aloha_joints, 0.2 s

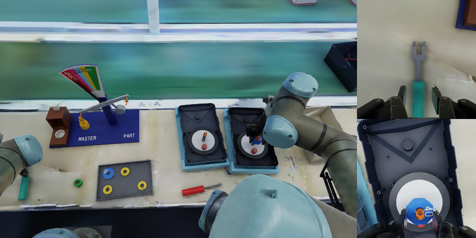R joints 58 -103 137 -124 -90 163, 346 -332 95, 0 0 -100, -23 -97 0, 42. L joints 113 -98 142 -134 -90 -167, 242 525 53, 0 0 -100, 19 -98 0, 43. Camera 4 1 799, 53 -5 -85, -3 -100 4
[1.976, -1.717, 2.473, -2.331, -1.570, -2.915, 0.49, 1.019, -1.801, 2.397, -2.167, -1.575, 2.837, 0.47]

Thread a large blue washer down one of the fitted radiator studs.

[1.976, -1.717, 2.473, -2.331, -1.570, -2.915, 0.48, 1.019, -1.751, 2.433, -2.252, -1.575, 2.837, 0.01]
